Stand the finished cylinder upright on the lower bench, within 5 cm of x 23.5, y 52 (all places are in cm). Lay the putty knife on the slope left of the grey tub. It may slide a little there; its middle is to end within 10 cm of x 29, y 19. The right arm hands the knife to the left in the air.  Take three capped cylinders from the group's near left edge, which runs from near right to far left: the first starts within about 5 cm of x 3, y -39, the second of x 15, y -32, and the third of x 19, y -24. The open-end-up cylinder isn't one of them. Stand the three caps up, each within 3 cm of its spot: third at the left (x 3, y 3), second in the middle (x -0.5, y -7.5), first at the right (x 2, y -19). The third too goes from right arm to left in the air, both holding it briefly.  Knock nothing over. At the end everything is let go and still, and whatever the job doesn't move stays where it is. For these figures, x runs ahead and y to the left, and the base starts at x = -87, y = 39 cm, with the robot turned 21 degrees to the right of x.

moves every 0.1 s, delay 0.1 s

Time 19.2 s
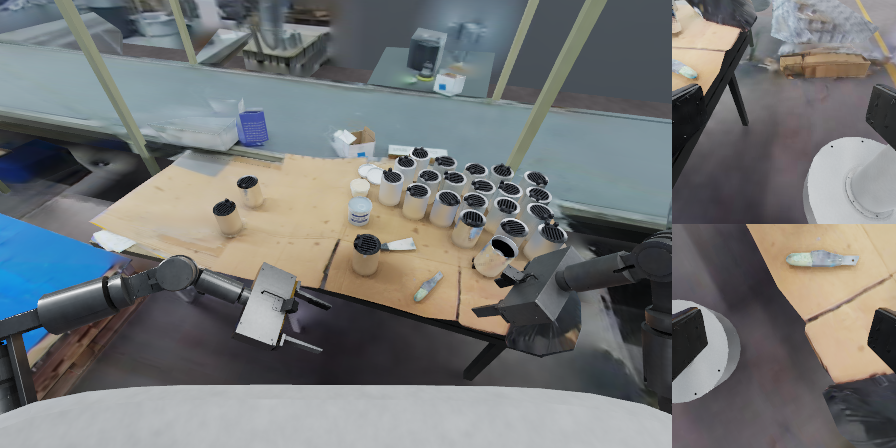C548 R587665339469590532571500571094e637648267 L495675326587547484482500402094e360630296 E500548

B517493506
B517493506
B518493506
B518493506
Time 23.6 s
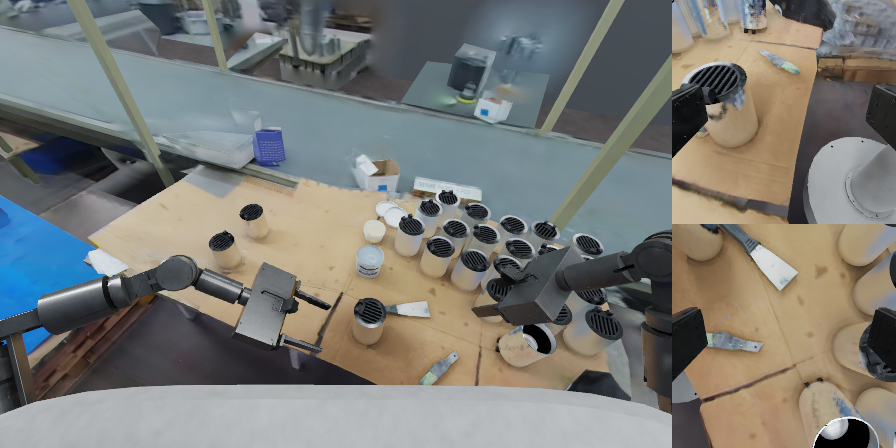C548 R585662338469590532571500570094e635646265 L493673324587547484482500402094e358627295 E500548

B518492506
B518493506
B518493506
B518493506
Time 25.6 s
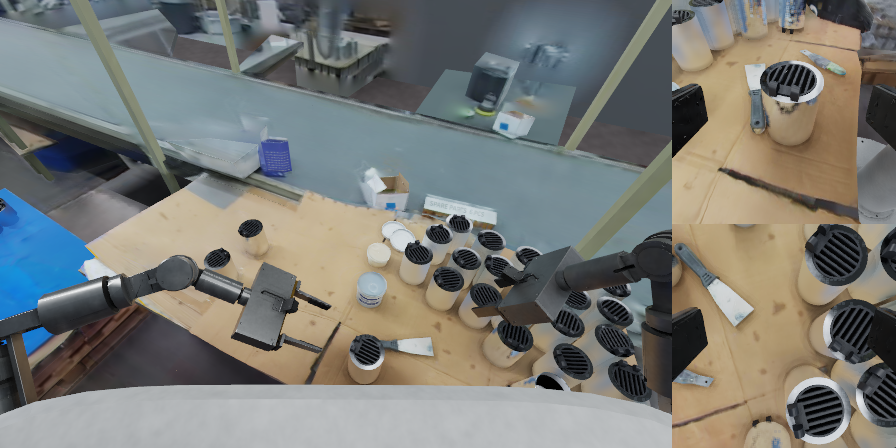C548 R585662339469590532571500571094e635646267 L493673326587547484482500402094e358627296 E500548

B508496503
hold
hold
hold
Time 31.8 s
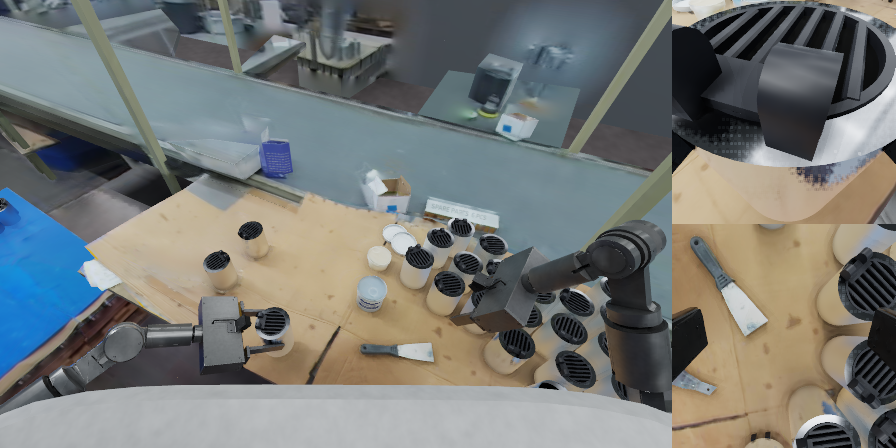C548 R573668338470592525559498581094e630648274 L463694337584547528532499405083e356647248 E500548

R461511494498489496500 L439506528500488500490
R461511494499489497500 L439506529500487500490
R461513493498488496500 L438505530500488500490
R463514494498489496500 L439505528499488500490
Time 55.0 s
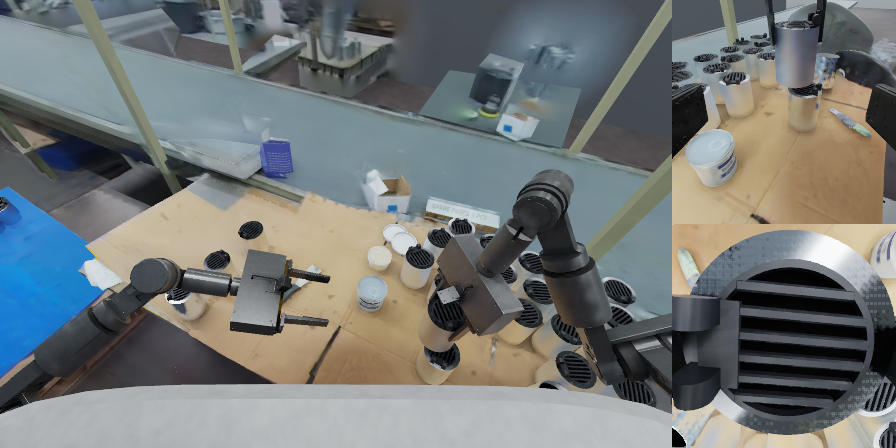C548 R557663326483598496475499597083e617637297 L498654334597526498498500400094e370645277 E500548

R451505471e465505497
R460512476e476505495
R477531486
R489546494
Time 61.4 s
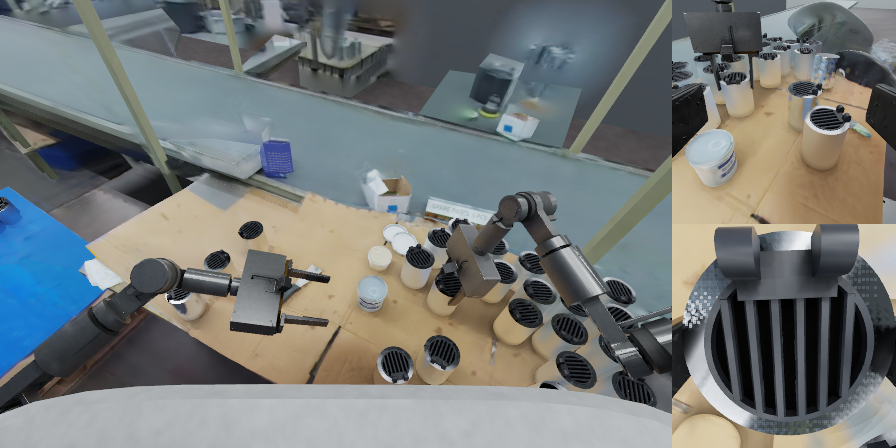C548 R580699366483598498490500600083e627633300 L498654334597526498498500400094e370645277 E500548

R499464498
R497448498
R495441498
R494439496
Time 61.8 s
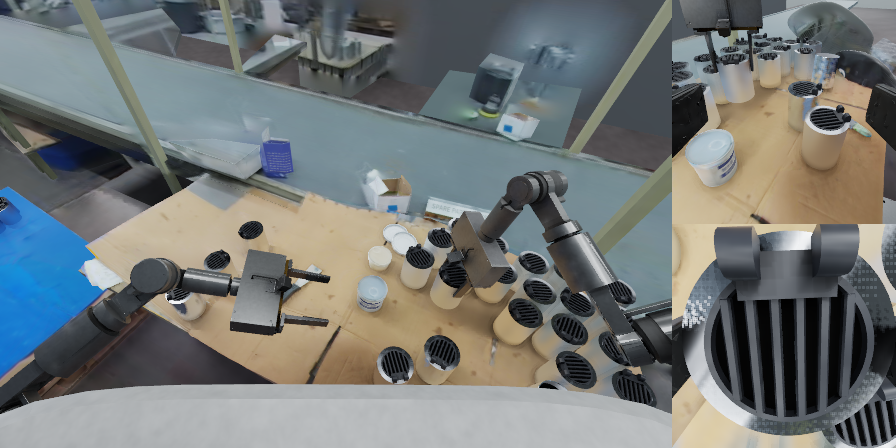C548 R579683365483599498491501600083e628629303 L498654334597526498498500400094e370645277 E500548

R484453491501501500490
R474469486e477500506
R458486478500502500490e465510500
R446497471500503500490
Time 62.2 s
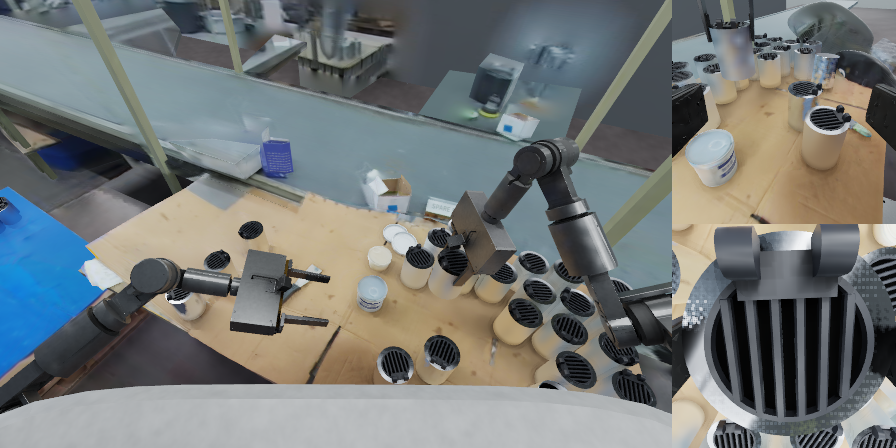C548 R570665360483599499493500600083e622627308 L498654334597526498498500400094e370645277 E500548

R442500468500502501490
R441501468500502501490
R441501468500502500490
R441500468500502500490
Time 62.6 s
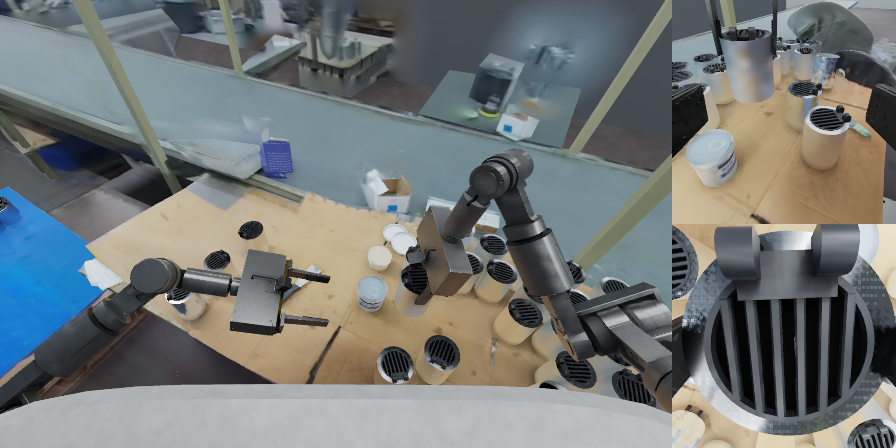C548 R546665347482598500498500600083e605632305 L498654334597526498498500400094e370645277 E500548

R444500470500502500490
R450501473
R465500481500501500490
R478499488e480502492
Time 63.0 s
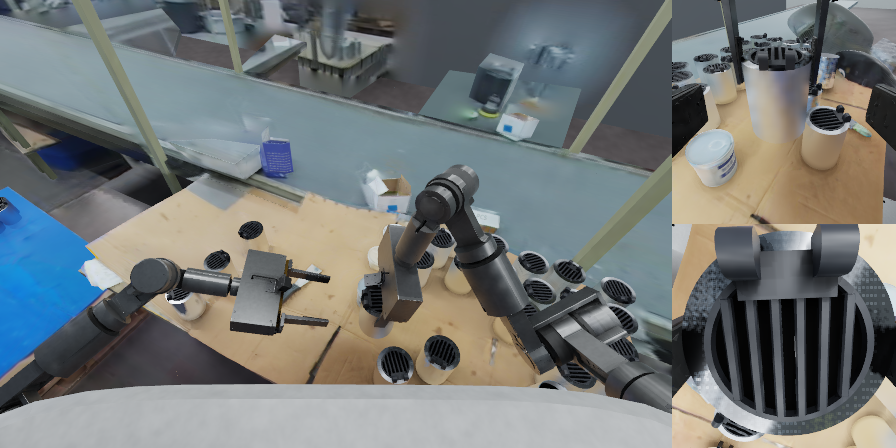C548 R524665335483599500501500600083e588634302 L498654334597526498498500400094e370645277 E500548

R489500494
R497500498
hold
hold
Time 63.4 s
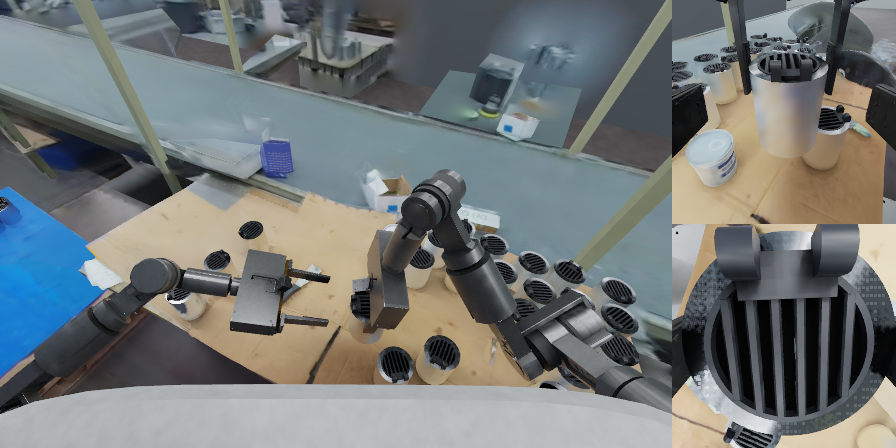C548 R520665333483598500501500600083e583635300 L498654334597526498498500400094e371645277 E500548

hold
L504507500
L508513499
L515525498
L520536498
L524534497
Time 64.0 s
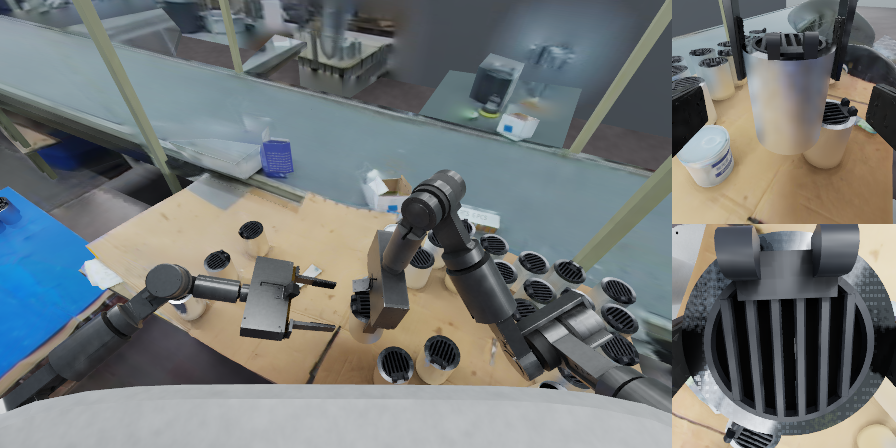C548 R520665333483598500501500600083e583635300 L502663334597526498498500400094e375647276 E500548

L526528498
L527517499
L528507499
L526503499
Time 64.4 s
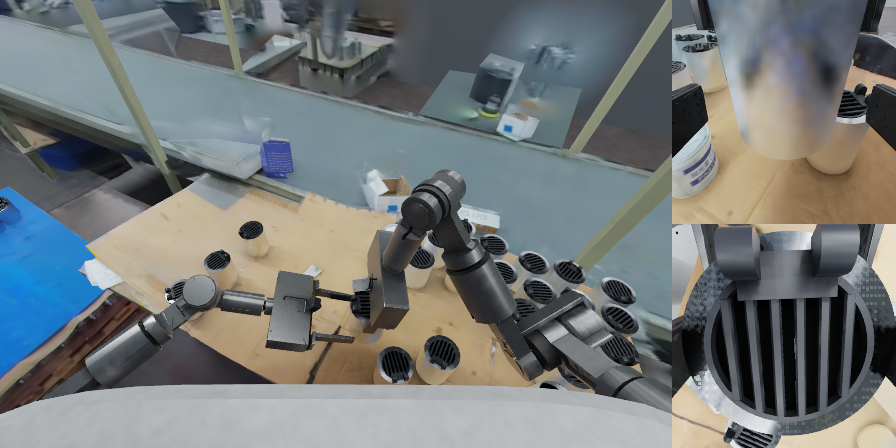C548 R520665333483598500501500600083e583635300 L513673333597526498498499400094e385651275 E500548

L525500500
L518500500
L512499500
L506499500
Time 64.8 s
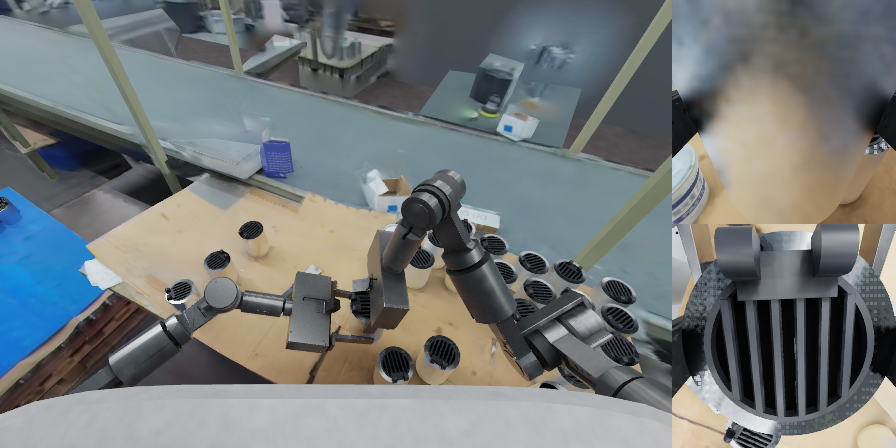C548 R520665333483598500501500600083e583635300 L523673332597526497497500400094e393651276 E500548

hold
L500499500500500500476
L500500500500500500476
L500500500500500500489
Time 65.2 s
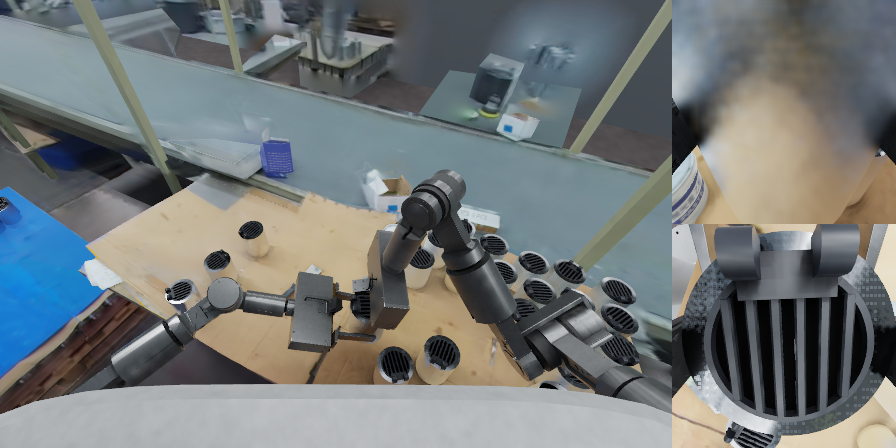C548 R520665333483598500501500600083e583635300 L523674332597526498498500400083e393651276 E500548

L500499500500500500488
L500499500500500500488
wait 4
R500499500500500500514
R500499500500500500513
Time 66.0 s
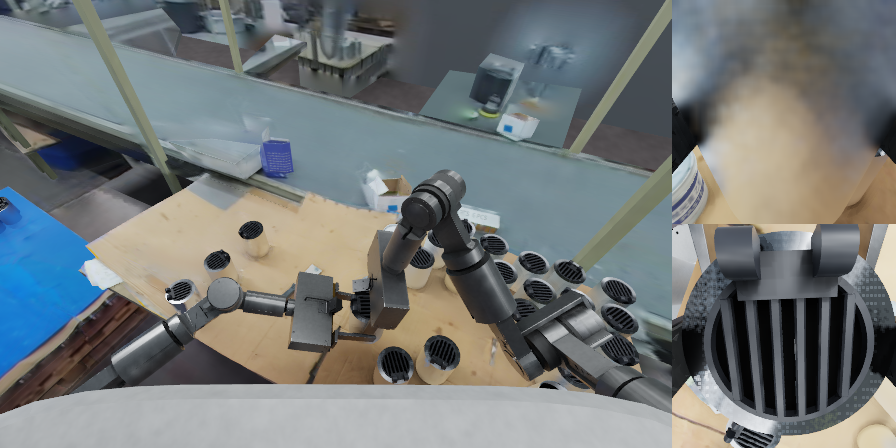C548 R520665333483598500501500600087e583635300 L523674332596526498498500400083e393651276 E500548

hold
hold
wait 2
R503493500
R507487500
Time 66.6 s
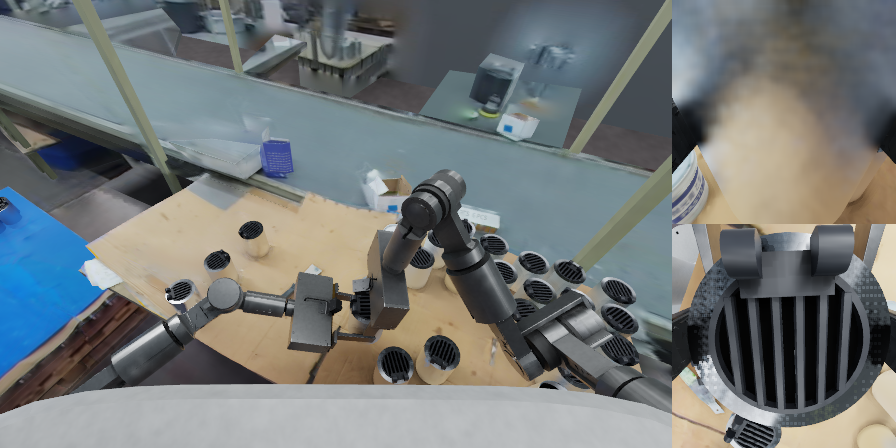C548 R520665333483599500501500600095e584635300 L523675333596527498498500400083e393651276 E500548

R518487500 L497507500
R527488500 L494515500
R540493500 L487519489
R550497500 L481520479
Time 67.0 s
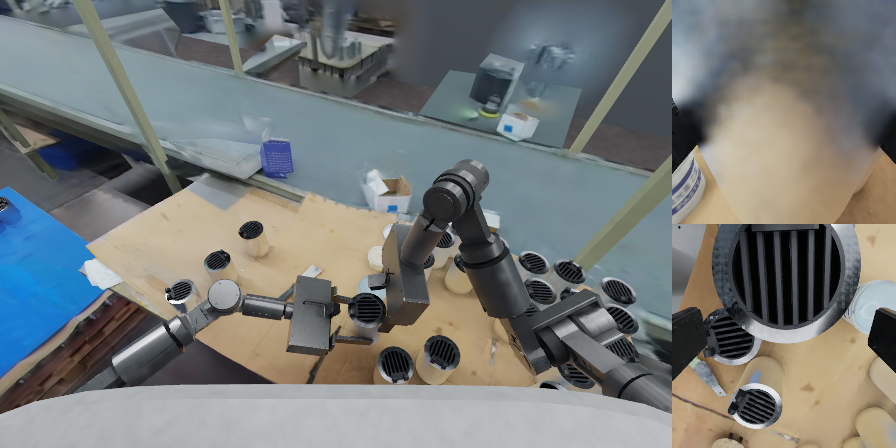C548 R529660333483598500501500600095e589634301 L522678331596526497497500400083e392652274 E500548

R550499500 L480526475
R545499499 L481530475
R531500499 L489539484
R520500500e524498501 L496547494
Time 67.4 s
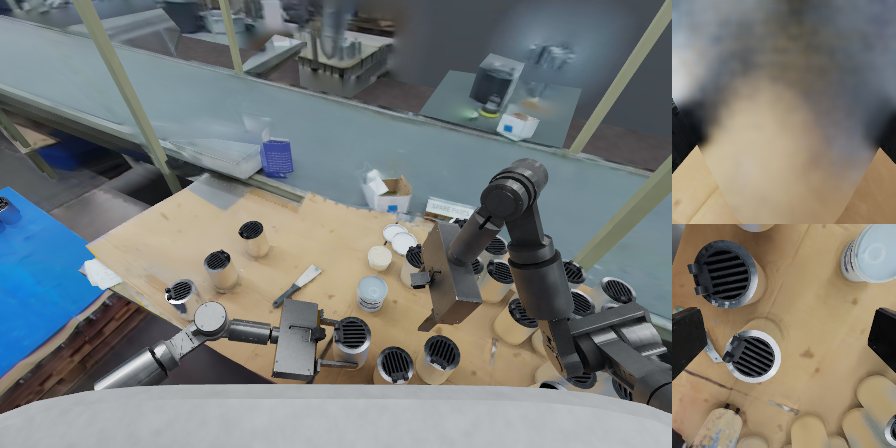C548 R549659333483599501502500600095e603636300 L514691322596526497497500400083e388655265 E500548

R509500500e517496503 L499536499
R503500501 L501524499
L501516500e513501498
L501511500
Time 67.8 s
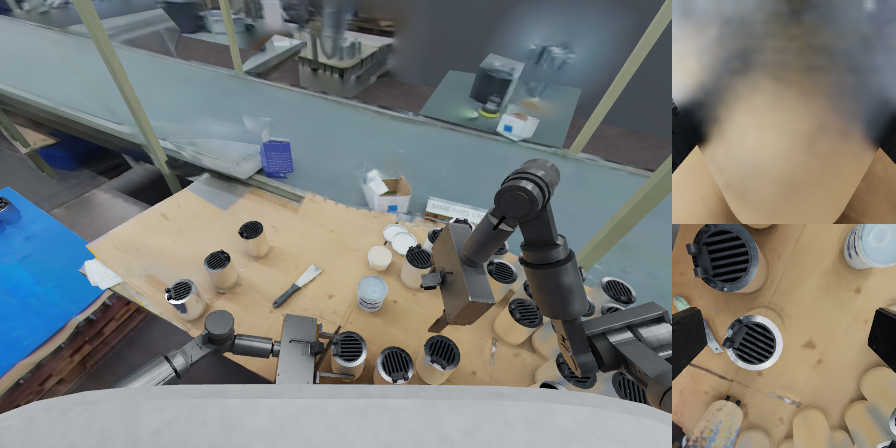C548 R552659332483599500501500600095e608636301 L513705321596527497498500400083e393656264 E500548

L501505500
hold
hold
hold
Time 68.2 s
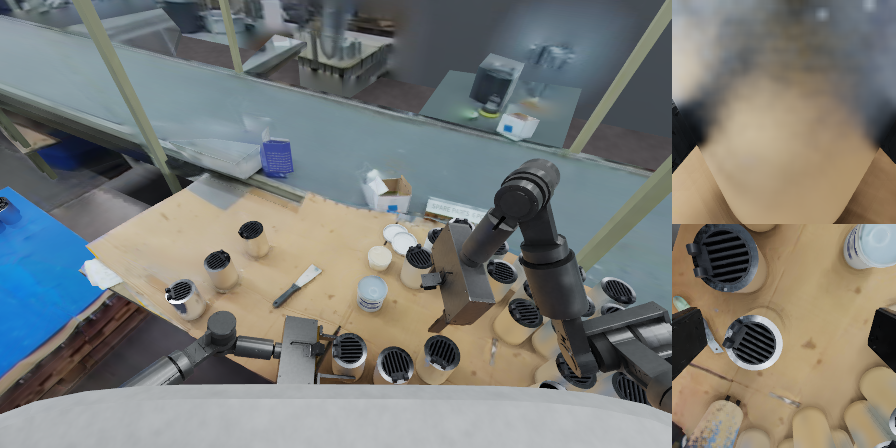C548 R552659332483599500501500600095e608636301 L513707321596526497497500400083e396656263 E500548

L499499500500500500514
L500499500500500500512
hold
hold
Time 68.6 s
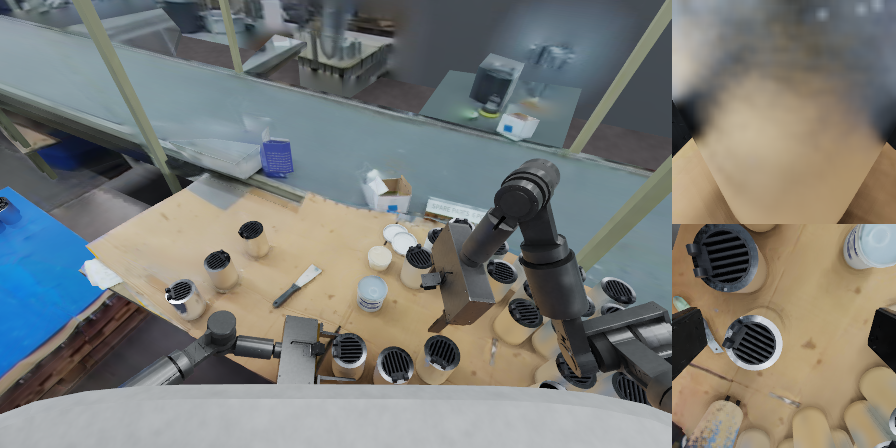C548 R552659332483599500502500600095e608636301 L513707321597526498497500400094e395656263 E500548

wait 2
L491498500
L481497500
L464490501
L450483501
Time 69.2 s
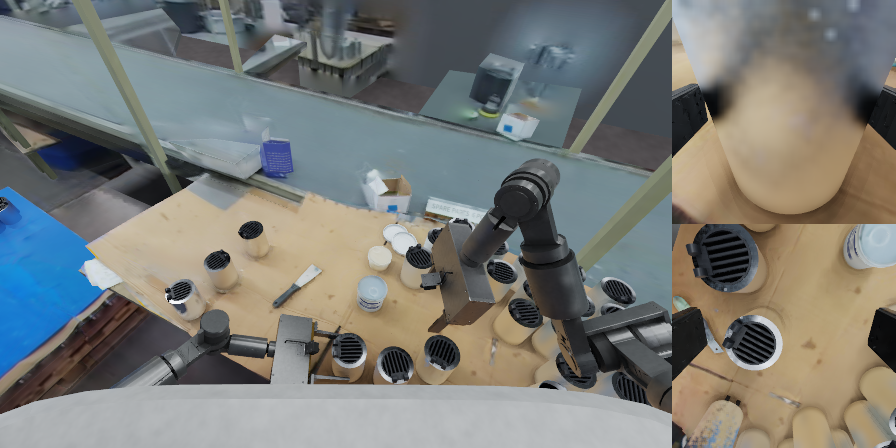C548 R552659332483599500502500600095e608636301 L508705322597526497497500400094e391655262 E500548

L450474501
L455467500
L469474500e475494490
L480484500e487497492
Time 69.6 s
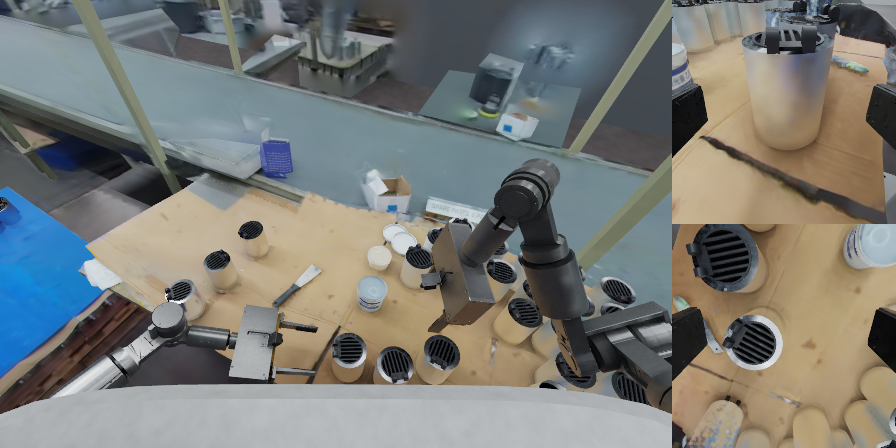C548 R552659332483599500501500600095e608636301 L488693323597526498498500400094e374653259 E500548

L492492499
L498499500
hold
hold
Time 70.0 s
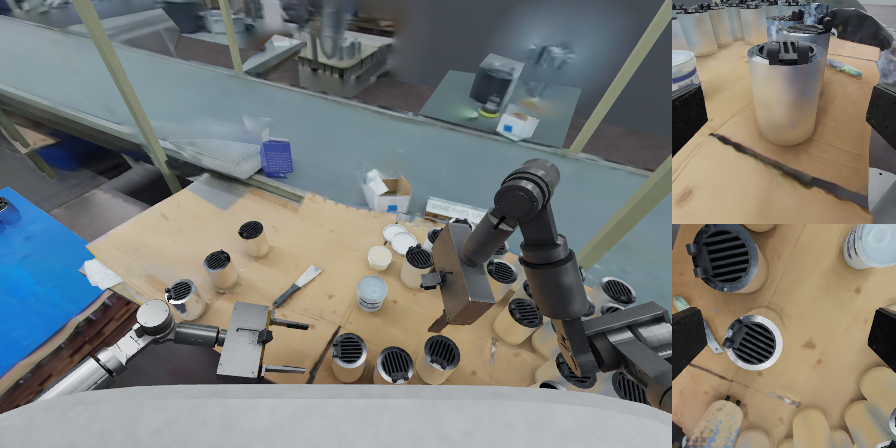C548 R552659332483599500501500600095e608636301 L485690322597526498497500400094e371652257 E500548

hold
hold
hold
hold
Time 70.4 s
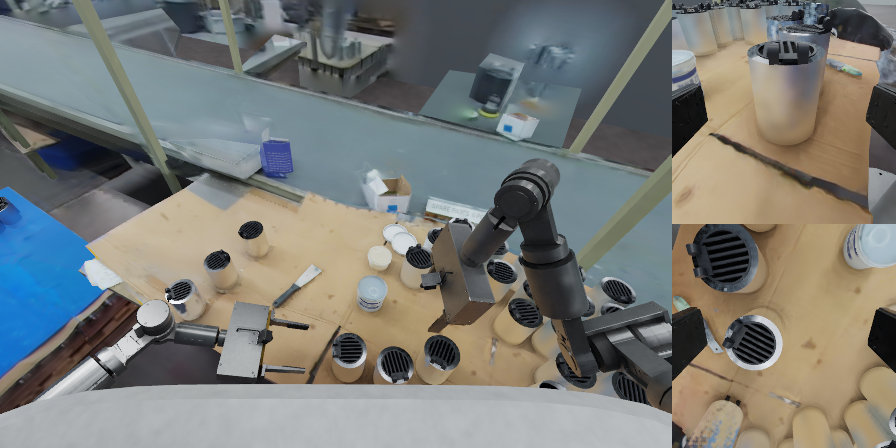C548 R552659332483599500501500600095e608636301 L485690322597526498498500400094e371652257 E500548

hold
hold
hold
hold
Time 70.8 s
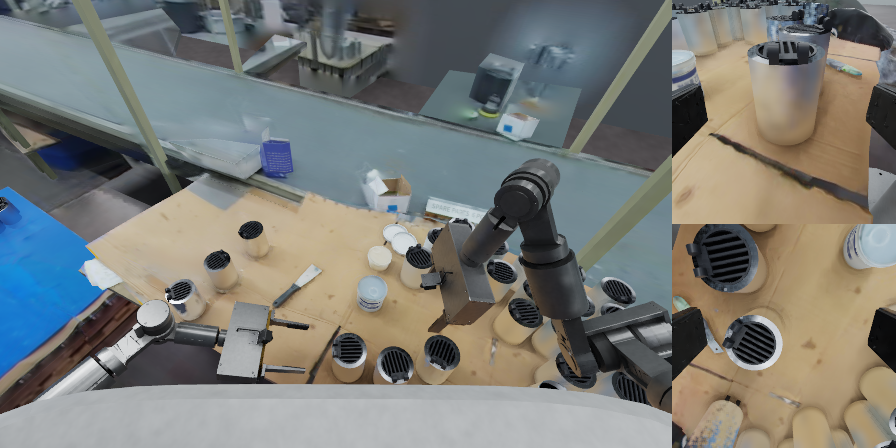C548 R552659332483599500501500600095e608636301 L485690322597526498498500400094e371652257 E500548

hold
hold
hold
hold
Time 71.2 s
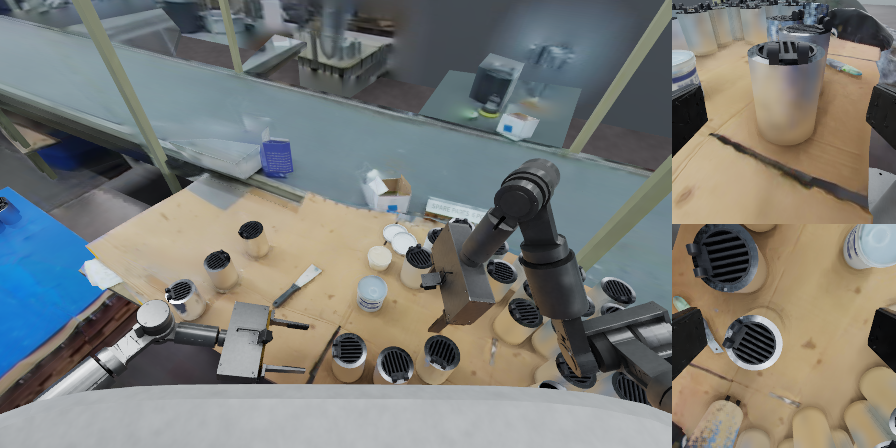C548 R552659332483599500501500600095e608636301 L485690322597526498498500400094e371652257 E500548

done
